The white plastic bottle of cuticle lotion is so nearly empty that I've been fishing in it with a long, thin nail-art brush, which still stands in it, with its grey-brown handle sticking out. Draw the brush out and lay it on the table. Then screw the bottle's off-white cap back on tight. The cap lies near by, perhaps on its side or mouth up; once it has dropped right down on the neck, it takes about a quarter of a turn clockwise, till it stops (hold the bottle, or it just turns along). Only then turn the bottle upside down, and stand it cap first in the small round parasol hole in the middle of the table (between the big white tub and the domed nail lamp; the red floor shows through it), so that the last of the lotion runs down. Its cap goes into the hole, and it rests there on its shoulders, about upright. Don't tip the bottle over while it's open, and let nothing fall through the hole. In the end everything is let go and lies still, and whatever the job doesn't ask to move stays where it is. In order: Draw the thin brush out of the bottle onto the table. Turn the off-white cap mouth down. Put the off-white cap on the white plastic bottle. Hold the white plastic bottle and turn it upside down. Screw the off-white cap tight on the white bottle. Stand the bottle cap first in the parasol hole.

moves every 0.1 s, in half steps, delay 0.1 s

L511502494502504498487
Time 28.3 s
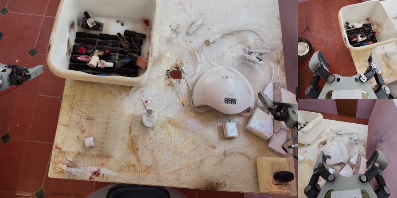C572 R590667313481529594598501519126e590684185 L422656329528557577594501466126e388665217

L520504488503506495487
L541510477507514491478
L558514470508520487485e506510454
L541514477505512491491e500502465
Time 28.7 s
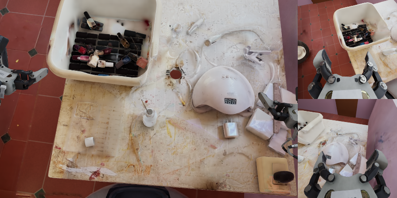C572 R590667313481529594598501519126e590684185 L428657326536553577591498458106e390666214

L540516475505512493485
L555516468508518488486
L563520463508520485491
L563520463508520485485
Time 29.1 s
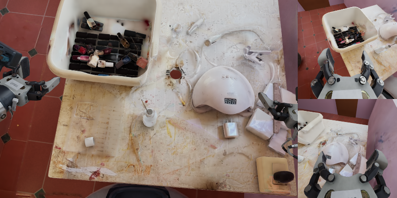C572 R590667313481529594598501519126e590684185 L438660321549545575585494448089e392668207

L565520463508522487486
L563520465508520487491
L563518465508520487484
L565518463508520485486
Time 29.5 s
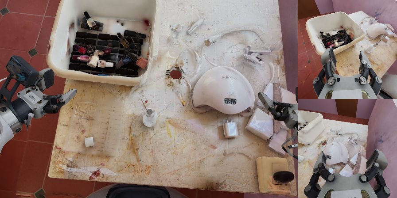C572 R590667313481529594598501519126e590684185 L453663313566533568574490434069e398671199

L563520465508520485491
L563522467506520487485
L563520467506520487486
L564516469508520485491
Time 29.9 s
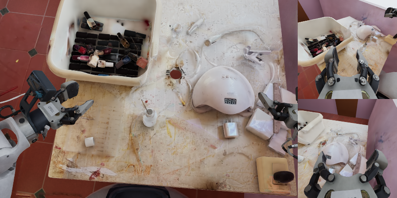C572 R590667313481529594598501519126e590684185 L464666307576523560564488424053e403673195

L566518473508520485485
L569518476508520485486
L564514481506520487492e500504514
L541508489503512491500e480494516
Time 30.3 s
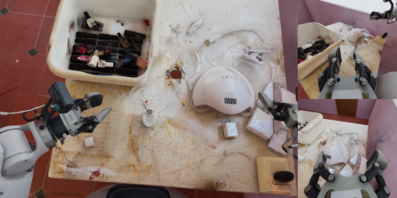C572 R590667313481529594598501519126e590684185 L479669301587510548549487414035e408676195

L533510490503510495500
L535508490505510493500
L533506492505510493500e487498520
L528504495503508495500e473492523
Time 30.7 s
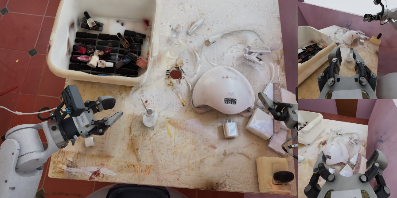C572 R590667313481529594598501519126e590684185 L485670300590505543544487411035e407676197

L523508494502508498500
L519504495502506498500
L514504498502504498500e480492516
L514502498501504496500e473488519
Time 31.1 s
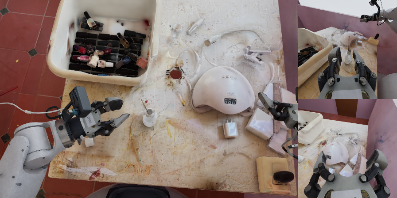C572 R590667313481529594598501519126e590684185 L489671299592502539539488409035e404675200

L513506496502506500500
L515504495
L511502496502502498500
L506500497e482490511
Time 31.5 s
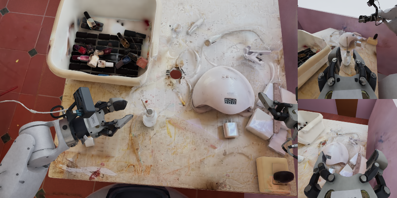C572 R590667313481529594598501519126e590684185 L491671298593501537537489408035e401674203

Le480488512
hold
hold
hold
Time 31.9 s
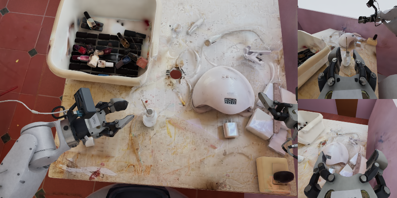C572 R590667313481529594598501519126e590684185 L492671298593500537536488408035e399673204

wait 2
L511500504
L520500509
L526500510500502500495e500502526
L526500510500502502495e498500527
L524500508
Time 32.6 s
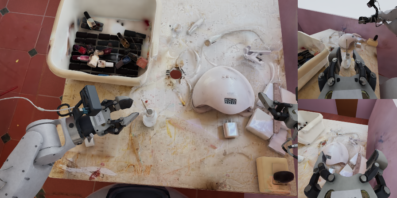C572 R590667313481529594598501519126e590684185 L495671300593500536536488407033e400674207

L519500507
L515502506
L513502504
L513500504e498498512
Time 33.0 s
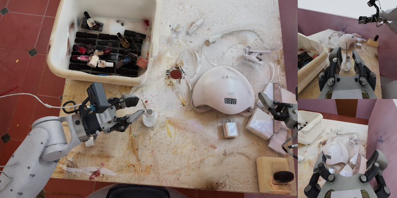C572 R590667313481529594598501519126e590684185 L499671301593500536536489407031e401675210

L513500504e496498513
L513500504
L509500503
L504500501500500500469
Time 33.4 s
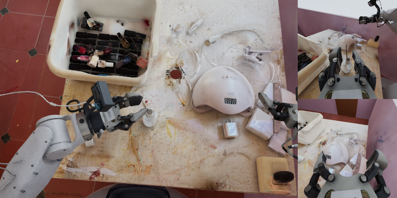C572 R590667313481529594598501519126e590684185 L501671302593500536536489407031e402675212

L500502500500500500469
L500502500500500500482
hold
hold
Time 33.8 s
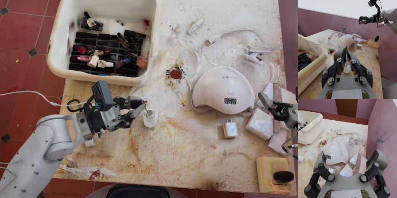C572 R590667313481529594598501519126e590684185 L501671302593500536536489407002e402675212

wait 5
L498492500
L496482501
L492460501
L489444504
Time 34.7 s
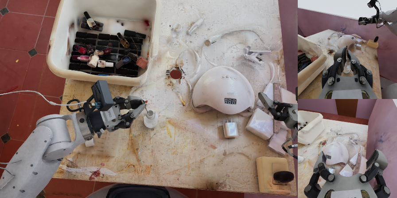C572 R590667313481529594598501519126e590684185 L501669302593500536535488407002e401674213

L487426506
L485418507
L485414507
L485416507
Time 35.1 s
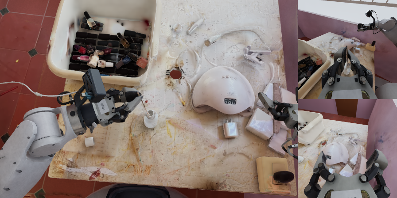C572 R590667313481529594598501519126e590684185 L499655303593500536535487407002e398672216

L487424504
L487432504
L490452504
L492468503
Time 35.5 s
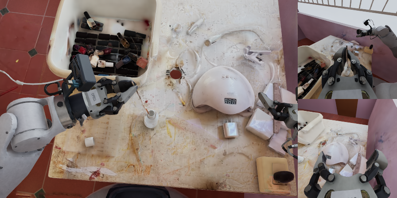C572 R590667313481529594598501519126e590684185 L497641304593500536535488407002e395669221

L496486501
L498494500
hold
hold
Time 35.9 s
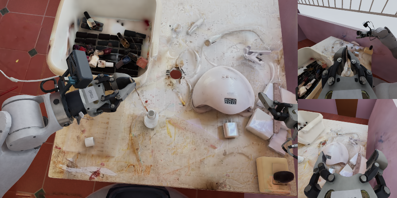C572 R590667313481529594598501519126e590684185 L496638304593500536536489407002e394668223

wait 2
L501504496501500504499
L501510494499500508499
L504522485499504516499
L506530477496506525499
L509536470495508531499
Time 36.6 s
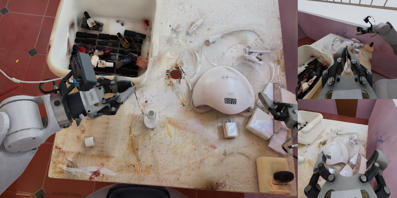C572 R590667313481529594598501519126e590684185 L496643301593512534535491407002e392666225

L512540465498510535499
L512542465498510537499
L510542466496510537499
L510542466496512537499
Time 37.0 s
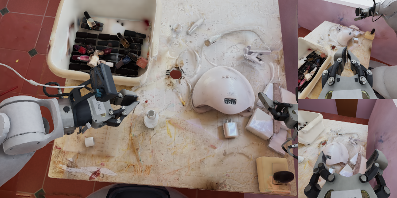C572 R590667313481529594598501519126e590684185 L498651295589534528532496405002e389662230

L512542465498512535499
L512542465498510535499
L512542463496510537499
L514540463496512535499
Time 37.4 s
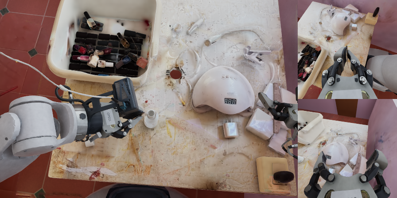C572 R590667313481529594598501519126e590684185 L499660289578559521525501403002e390658239

L514540465498512535499
L515548467498510535499e525470565
L517552467496510535499e528464568
L515562471496512539499
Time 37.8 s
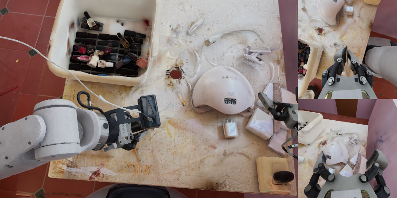C572 R590667313481529594598501519126e590684185 L501671281559580514518504402002e397654252

L520564472496512537498
L515540481497508521499e527476542
L515542481497506521499e525466542
L511558482499506533499
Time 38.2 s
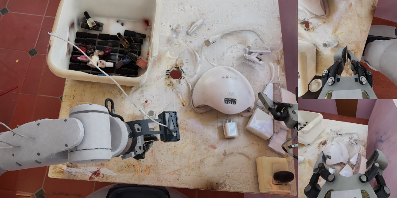C572 R590667313481529594598501519126e590684185 L504680277544589509512504401002e404651261

L513544480498508523499
L511544482498508523499
L515560479497508531498e562444554
L511544484498508525499e550448544
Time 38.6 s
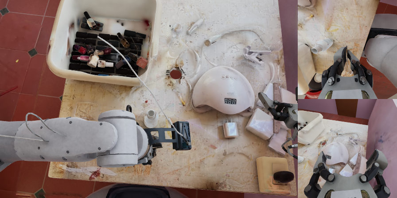C572 R590667313481529594598501519126e590684185 L506690273527596505507504400002e412644270

L508544488500508524498
L513558482497508531499
L511546482498506523499e564462528
L507538491501504520499e556468519
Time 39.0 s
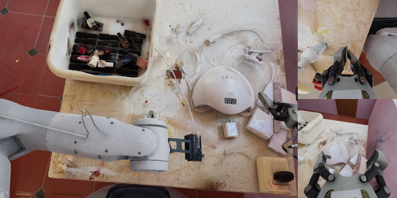C572 R590667313481529594598501519126e590684185 L509700269509600502501502400002e426637277

L507540491500506522498
L508542485497506521499
L507528493498502512498e544476509
L503524495499502508499e536468508
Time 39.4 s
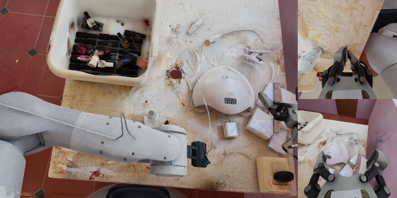C572 R590667313481529594598501519126e590684185 L510707266496600500498500400002e436634279

L502522502503504508498
L501522496501502508499
L503516495499502506498e529476503
L501516496499502506498e529466505
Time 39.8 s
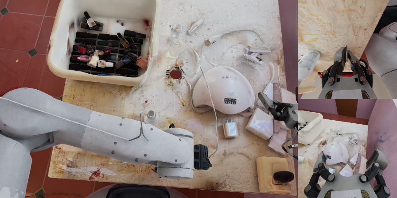C572 R590667313481529594598501519126e590684185 L511711265491600500496500400002e442630280

L501512504503502506499
L500512502
L502514500e521474503
L502512498e523464502
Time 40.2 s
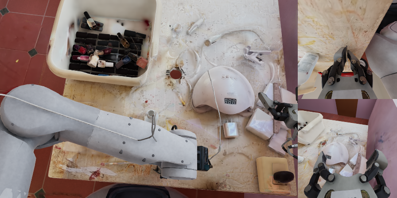C572 R590667313481529594598501519126e590684185 L512714264489599499496499400002e446626281

L497506507
L499502504
hold
hold
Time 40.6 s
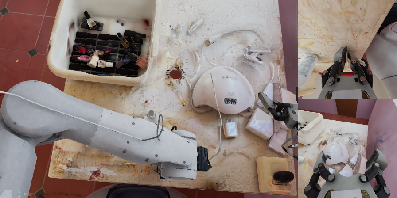C572 R590667313481529594598501519126e590684185 L511715265488599501496500400002e448622281

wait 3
L500500500500500502516
L500500500500500502516
L500500500500500500512
hold
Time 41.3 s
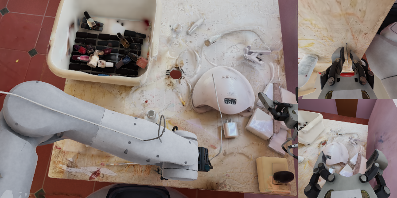C572 R590667313481529594598501519126e590684185 L511715265488599501495500400016e449622281

hold
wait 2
L498490500
L498480500
L487466506501498492508e475452508
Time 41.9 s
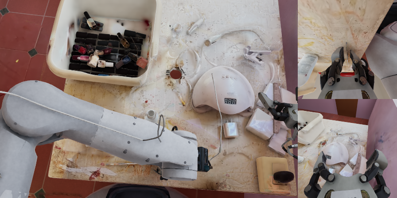C572 R590667313481529594598501519126e590684185 L511714265488599501495500400017e447621281

L475458510501496484508e447442511
L451464522504496477510
L440472518503494469506
L459484509501496482500
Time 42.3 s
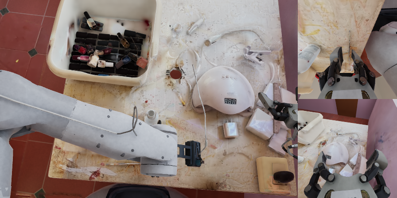C572 R590667313481529594598501519126e590684185 L505707268502600502498502400027e434613282

L457490507501496482507
L448488515503494469506
L449492511501492480500
L453492508501494480506
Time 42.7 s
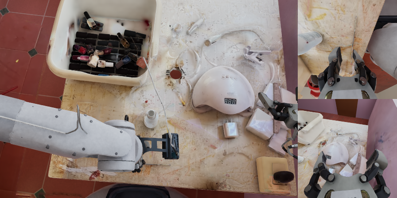C572 R590667313481529594598501519126e590684185 L496704271519598504503503400033e411611277

L446488517503494469506
L449494511501492480500e405510439
L451494508500492478506e411512428
L445488513501494467505
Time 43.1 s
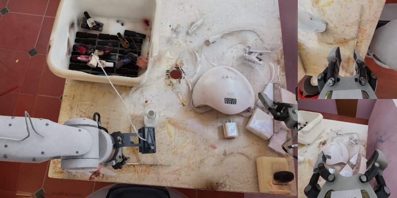C572 R590667313481529594598501519126e590684185 L486702274536593507507504400040e392612266

L451496510499492480500
L451498510501492480506
L444494516503494467506
L449502513499490480500
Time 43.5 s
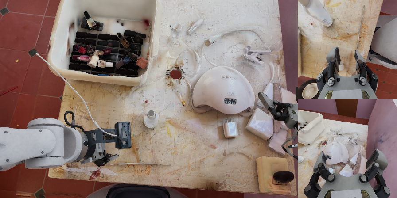C572 R590667313481529594598501519126e590684185 L477700277555583509511504401046e377612250

L453506512499490482506
L458502513502494475506
L446510517501492480500
L469506509500496490500
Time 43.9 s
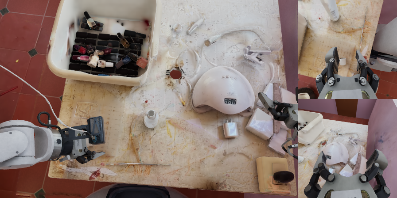C572 R590667313481529594598501519126e590684185 L468700280567573513516502401053e370612235

L475506506499496492500
L479504506500496488500
L471508509500496490500
L478506504501498492500
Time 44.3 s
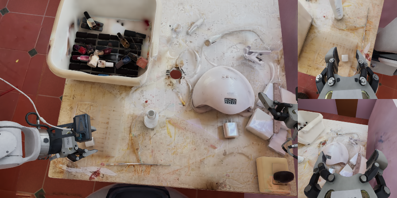C572 R590667313481529594598501519126e590684185 L463700281573567515519501402053e368612231

L483506505501496494500
L486504502499498494500
L486504502499498494500
L485504505
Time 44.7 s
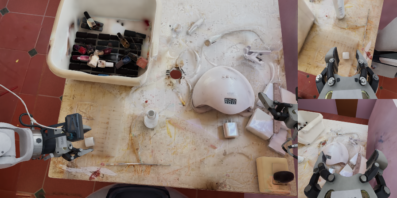C572 R590667313481529594598501519126e590684185 L460701282576563516520501402053e368612229

L484504503499498496500
L490502504
L494504501
hold
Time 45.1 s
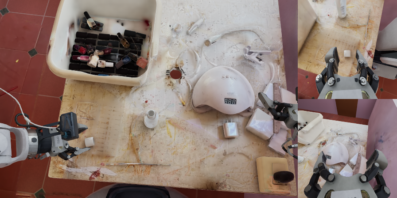C572 R590667313481529594598501519126e590684185 L458701283578561517522500402053e367612228

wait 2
L500512500500502498500
L498522502
L498530500500502500494
L500528500500502500495
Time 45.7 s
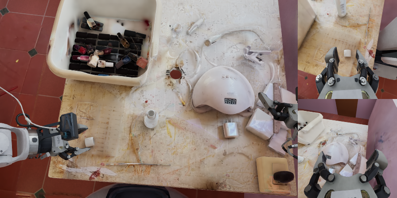C572 R590667313481529594598501519126e590684185 L458704283578560517521500402053e368613230

L500524500
L500520500
L500516500
L500514500
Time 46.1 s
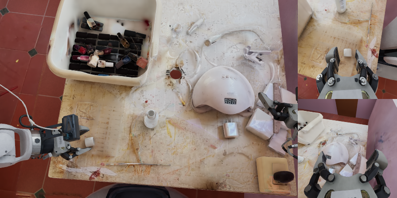C572 R590667313481529594598501519126e590684185 L458708283579560516520500402049e369614233

L500514500
L502514500
L502514500
L502508500500502500460
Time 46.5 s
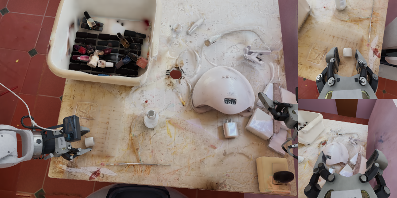C572 R590667313481529594598501519126e590684185 L458711283579560516520500402049e370615235

L500502500500502502460
L500500500500500500464
L500500500500500500474
L502500500500500500474
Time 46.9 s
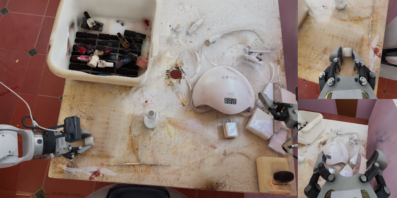C572 R590667313481529594598501519126e590684185 L458711283579560515519500402027e370615236

L500500500500500500474
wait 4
L500496500501500504490
L500494500499500508490
L500486502497498519490
L500480502494498525490
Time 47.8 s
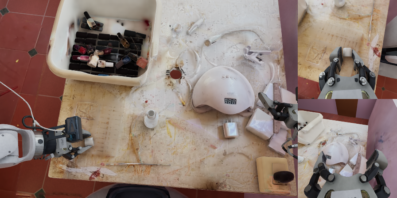C572 R590667313481529594598501519126e590684185 L457711283575565515520500402027e370615235

L504474501495498529490
L505476503496498535490
L507478503494498536490
L509482503494500536490
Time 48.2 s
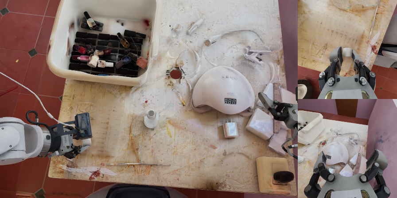C572 R590667313481529594598501519126e590684185 L456709283556582512523499403027e370612235

L507486503494500536490
L507488503494500536490
L507490503494500536490
L506494501492500536490e542504568
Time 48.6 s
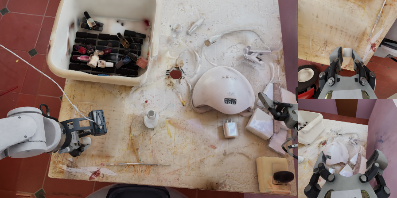C572 R590667313481529594598501519126e590684185 L455707283531595507525499403027e375611246

L504500501492500536490e550508571
L507506503492498536490
L504510501490498536490
L505510505490500536490
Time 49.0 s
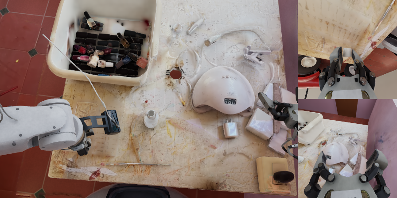C572 R590667313481529594598501519126e590684185 L455708282503600500527499404027e385611260

L503510506493500532490
L503510506496500523490
L500512502495500521490
L500514498495500517490e554486531
